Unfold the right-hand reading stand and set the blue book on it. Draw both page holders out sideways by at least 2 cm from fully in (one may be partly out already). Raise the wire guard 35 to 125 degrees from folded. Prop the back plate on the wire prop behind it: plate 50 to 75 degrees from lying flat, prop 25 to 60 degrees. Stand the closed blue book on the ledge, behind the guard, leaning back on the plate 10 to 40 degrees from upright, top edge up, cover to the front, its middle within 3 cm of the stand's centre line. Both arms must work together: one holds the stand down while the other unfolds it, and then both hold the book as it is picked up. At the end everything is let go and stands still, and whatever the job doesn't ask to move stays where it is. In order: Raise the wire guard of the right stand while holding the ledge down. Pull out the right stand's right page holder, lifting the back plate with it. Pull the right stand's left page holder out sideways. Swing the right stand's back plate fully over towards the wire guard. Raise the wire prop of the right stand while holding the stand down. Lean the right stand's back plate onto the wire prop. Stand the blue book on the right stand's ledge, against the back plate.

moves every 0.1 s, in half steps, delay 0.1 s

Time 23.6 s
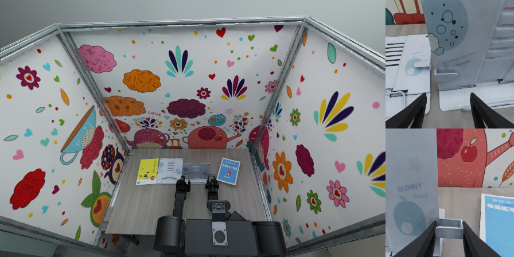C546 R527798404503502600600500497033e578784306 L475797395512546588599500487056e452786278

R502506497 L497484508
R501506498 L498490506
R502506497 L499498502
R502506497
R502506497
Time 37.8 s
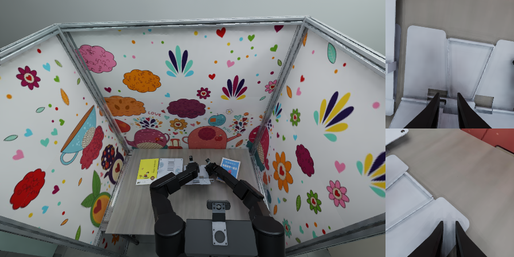C546 R518812429448563558574499567016e591757346 L490803413497596526599499515022e436741357

R503518490
R503518490
R503518490 L499496504
R503518490 L499496504
R503518490
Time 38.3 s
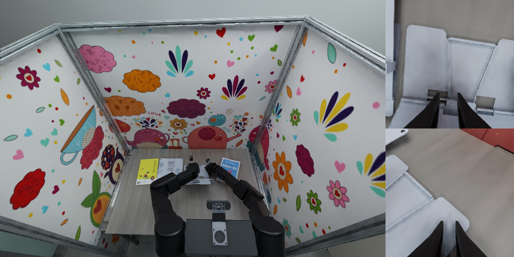C546 R518812429448563558574499567016e591757346 L490804413496596526599500515022e437741358

R503518490
R503518490
R503518490 L499518504
R502516491 L500538507502498501500
R503518490 L497548500500496500495
R503518490 L499554489496496499495
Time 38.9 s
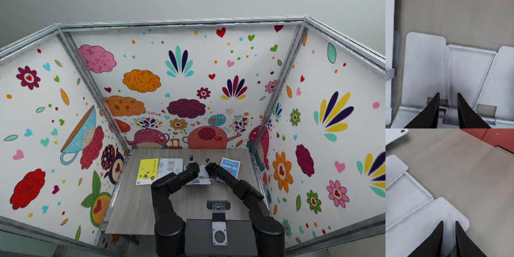C546 R518812429448563558574499567016e591757346 L490806415495596529599500515022e438741358

R503518490 L496542489
R502516491 L496530492
R502518491 L499518492498498499495
R503518490 L497514490496498499495
R503518490 L500508493497500498495
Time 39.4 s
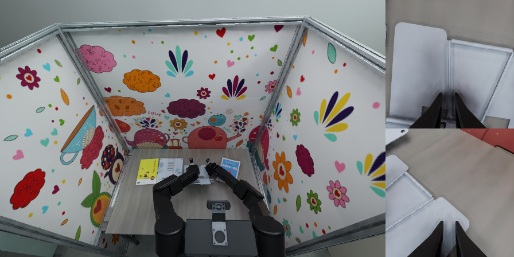C546 R518812429448563558574499567016e591757346 L489813414495596528599501516015e440745356

R503518490 L499506494498500499495
R503518490 L499506494498500499495
R503518490 L499506494498500499495
R503518490 L499506494498500499495
R503518490 L499506494
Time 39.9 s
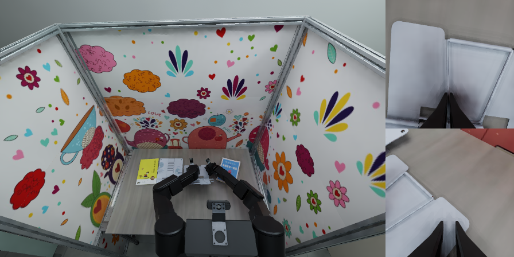C546 R518812429448563558574499567016e591757346 L490813414496596528599500516003e440745356

R503518490 L498506493
R503518490 L496506495
R503518490 L498492499490500500508
R503516490 L499478502482500501500
R505518491 L497464510476500502500
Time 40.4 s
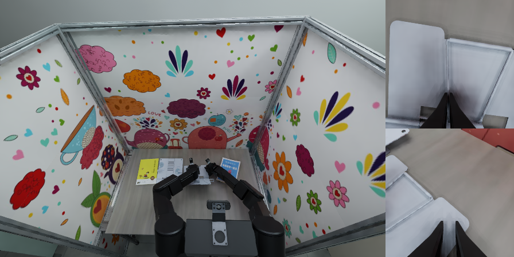C546 R517812429448563558574499567016e591757346 L490812413496597523599500517003e440744357

R508518493 L498460519475500503500
R512516494 L501456528476500502500
R512516494 L500454533476500502500
R512516494 L501452538479500501500
R512516494 L500452543479500501500
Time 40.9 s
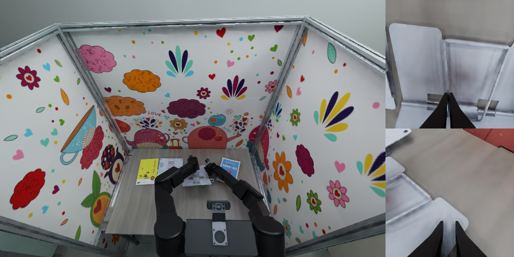C546 R516812429447563558574499568016e591757346 L489807413497600497599504516003e444735363

R512518494 L501462538492498501500
R512516494 L500472533
R510516493 L503480520
R510516493 L502482517
R510516493 L504482518
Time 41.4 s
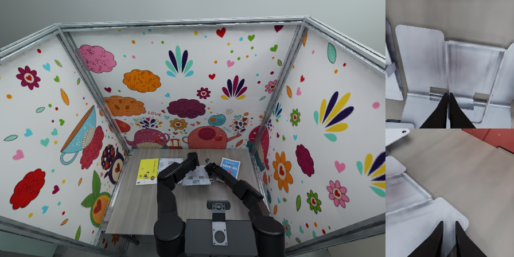C546 R517812429448563558574499567016e591757346 L489803416496599486599506516003e449729367

R508516493 L502482517e505480509
R506516492 L502486514
R507516490 L502490507
R506516492
R506516492
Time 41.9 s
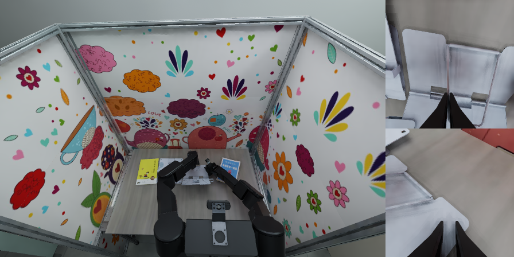C546 R517812429448563558574499567016e591757346 L489801418496599488599506516003e449727368

R505516491
R506516492
R507516490
R506514492 L501502498500502500514
R506512492 L501502498500502500511
R506512492 L500472493498504499512
R506512492 L499444489501508498506e471452508
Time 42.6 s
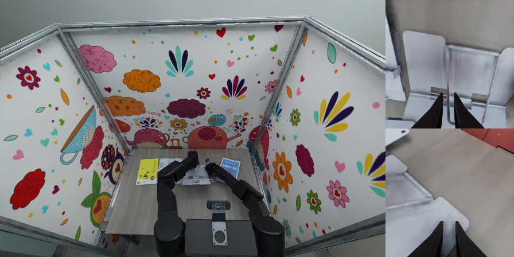C546 R517812429448563558574499567016e591757346 L490801418496599488599506515014e448726368

R505512494 L493432490507522498510e452438506
R506512492 L475434490512534501507
R506512492 L480448477511536499509
R506512492 L485454471510538497506
R506512492 L487450475510538497510e447444490
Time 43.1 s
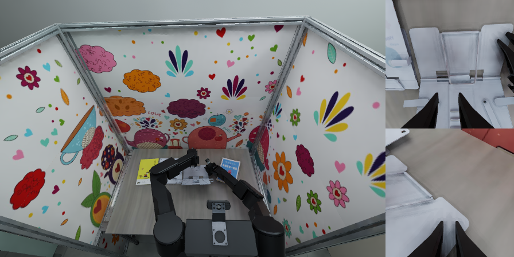C546 R517812429448563558574499567016e591757346 L490787415498600494600502497026e440716369

R506512492 L483444479512536497507e450436489
R505512494 L481442475511536499510
R506512492 L482452471511536499507
R506512492 L483460467510536500509
R506512492 L484462465510534500506e456454479
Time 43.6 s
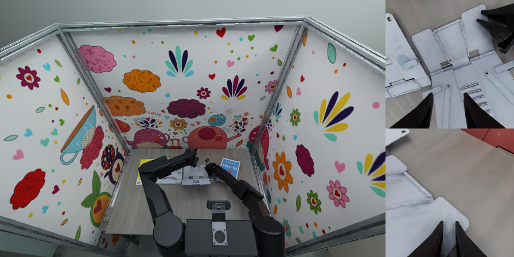C546 R517812429448563558574499567016e591757346 L489773409502600505592500461041e427703365

R506512492 L481468463514534501508e457454477
R506512492 L480472454513534503505
R506512492 L480484444513534503507
R505512494 L482492441513534503505
R506512492 L481500433515534504505
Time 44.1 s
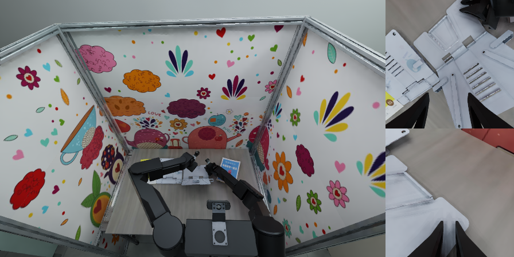C546 R517812429448563558574499567016e591757346 L487766400505598517576507435051e418696360

R506512492 L481504430516532505500
R506512492 L483510421514532505505
R506512492 L484510422514534505500
R506512492 L484510422515534507505
R506512492 L481510423515532507500
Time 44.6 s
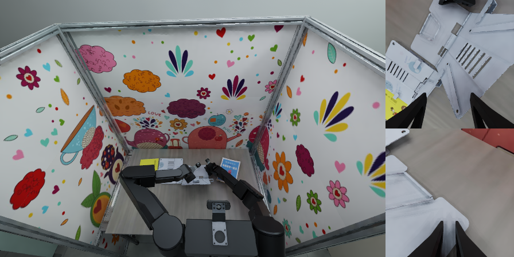C546 R517812429448563558574499567016e591757346 L484766385508595531554522419057e410695354

R505512494 L489534446509524505500
R506512492 L494560472503516502500
R506512492 L495572494500508503495
R506512492 L490570507496502505495e505544504
R506512492 L494530531495500504495e505520504
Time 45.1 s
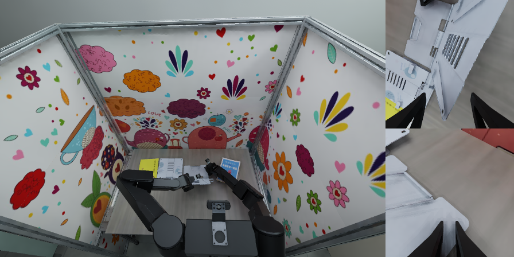C546 R517812429448563558574499567016e591757346 L483775376512592537538530412056e407698352

R505512494 L495500546492496501495
R506512492 L494476566493494500495
R506512492 L495470575493494500495
R506512492 L493474578492492501495
R506512492 L491476581493492502495
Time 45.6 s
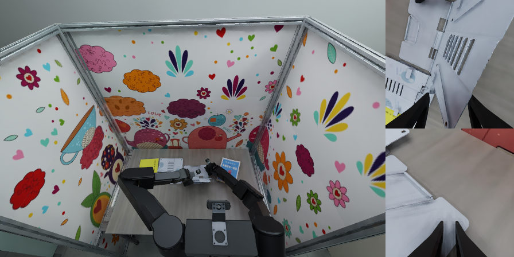C546 R517812429448563558574499567016e591757346 L484775384513596526536519409048e409697353

R505492496 L490486565496492502495
R506474499 L489494547499494502495
R528458499499504502500 L491500528497496500495
R553444500504510505500 L492498527497496500495
R568438507503524502500 L494494528
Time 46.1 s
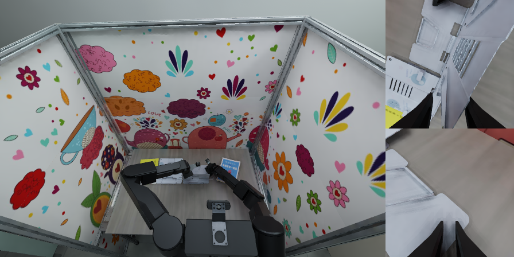C546 R520812427452568556575500566016e593757345 L483772394512597522538516409039e412694355

R560430514502532501500 L494494531499496502500
R534422511504530505506 L495496549493496500500e514506511
R525424510502528507506 L495496569489496501500e525508520
R535430510502530504507 L491504587490490500500
R544434511502532501500 L489516583487490500500
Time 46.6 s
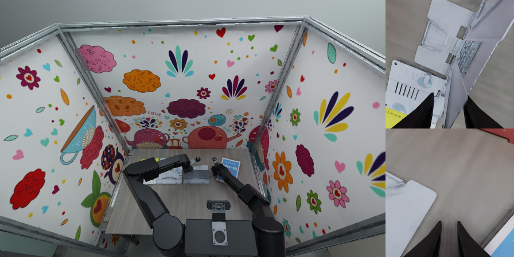C546 R535808425472574561591500541021e600760339 L484770403512598516537510408037e416693358

R540436503502532501500 L485522575486492502500
R535440497503532502500e502512484 L485524572488492503500
R531444486502532504500e500516480 L484526561490492503500
R524450478500532507500 L485528549490492503500
R513452470502530507500 L486528537490492500500
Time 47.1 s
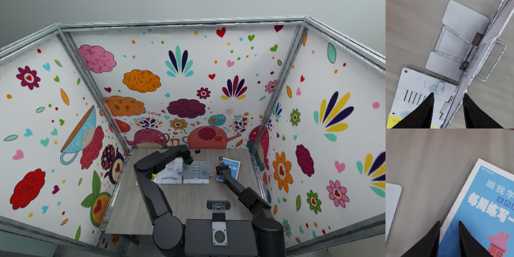C546 R549804420496581559599498510024e601764334 L484773418512599507538501407037e426695365

R511454463502530507500 L488528536492494501500
R507462452501530508494 L489522521493494502500
R503464450501528508494 L490516510496494502500
R502466448498528509492 L488482496
R505468448500528507500 L486454489500498500500
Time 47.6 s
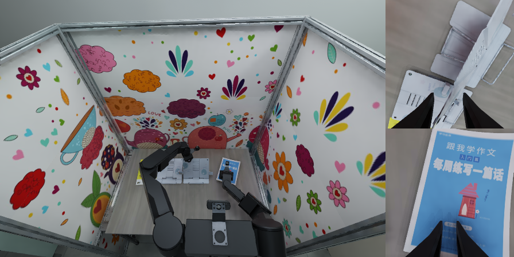C546 R557804405514585550597497478017e600768329 L483775423512599502540498408037e431696368

R496468479505514506500 L497436475502494494500e451478475
R488468503508500506500 L505430461500488487500e439482468
R492466517509498505500 L509458459497492488500
R492466517509498505500 L521478450497490488500
R491466518509498505500 L531484440495482481500
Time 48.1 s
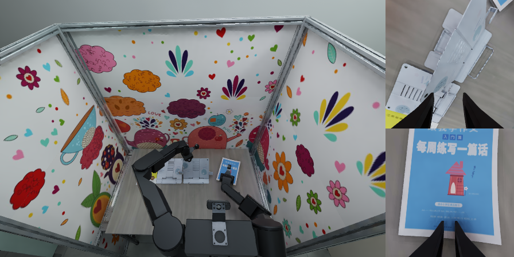C546 R558804398518587546595497468014e600769327 L485763417517598503547495412037e423693363

R493466520511500506500e510482523 L528488438495488481500
R496474515508500503500e511480521 L527494435495486481495
R503478512507498498500 L528498434492482481495
R511492506 L527498432491488483500
R506500499 L516500457494494488500
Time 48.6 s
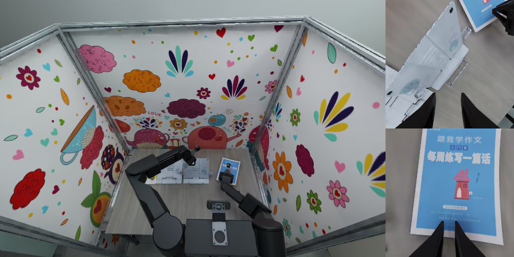C546 R556800400516585550595500469014e601767329 L493759405533594505559483421033e416694358

L510502465496494492495
Re510488510 L506502469495490491495
Re509488512 L508502466495494491495
R499496504 L505504471495494494500
R498496503 L503504477495494494500
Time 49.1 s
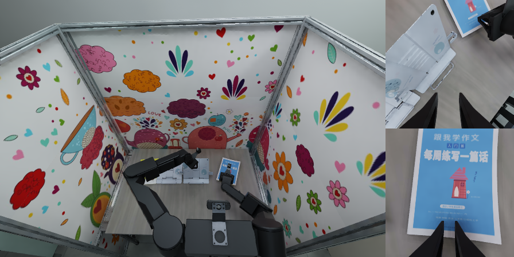C546 R557800399517585549595500468014e602766330 L497757399539592505562478425027e413695356

L501504478496494495500
L500506480496494495500
L501504478496496495500
L499506482495494496500
L497506485495496496500
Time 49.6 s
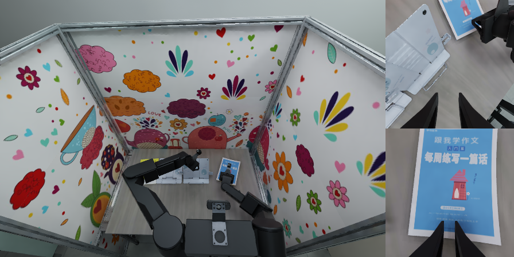C546 R557800400517585550595500468014e602766331 L500756395543590506564474428026e412696355

Re505492506 L494506488e489516491
Re505492506 L490508493
R503498502 L491508495
R507500500 L488508499
R506502499 L488508499
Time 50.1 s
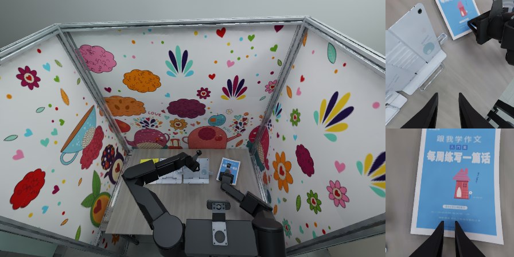C546 R556800400516585550595500469014e602765332 L500756393545589505564472429026e411698355

R506502499 L491508498
L496506499
hold
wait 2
R503520512
R507534520
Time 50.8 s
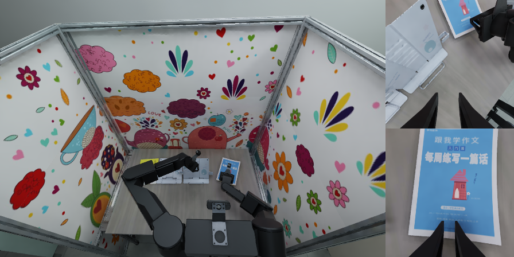C546 R557800400516585551595500470014e603765331 L499757393545589505565472429026e410698354

R509538515
R498540506493502502500
R487534507495500504500
R487530507
R488528503
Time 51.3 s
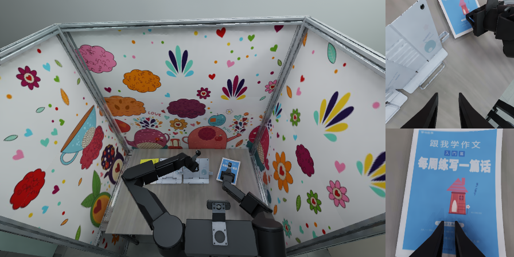C546 R560805405517584551595499469014e602766330 L499757393545589505565472429026e410698354

R488524499
R487522497
R485522496
R482526494
R482526494
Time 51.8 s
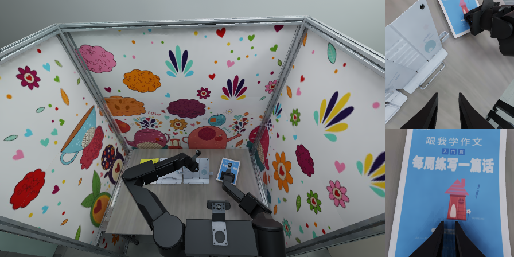C546 R561809406518584551595499469014e601768329 L499757393545589505565472429026e410698354

R482520494
R483518492
R485518491
R485518491
R485518491
R486516489
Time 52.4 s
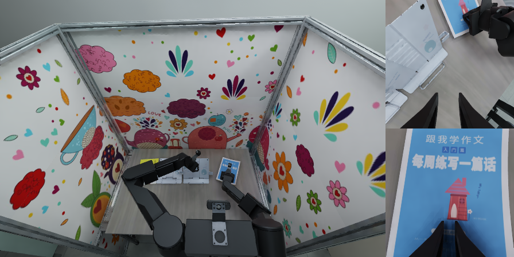C546 R561809407517584552595500468014e600768329 L499757393545589505565472429026e410698354

R489516489
R490514490
R490514490
R490514490
R490514490
R490514490
R490514490
R490514490
R490514490
R490514490
R485516481
R479516471
R471520455
R464522442494496501500
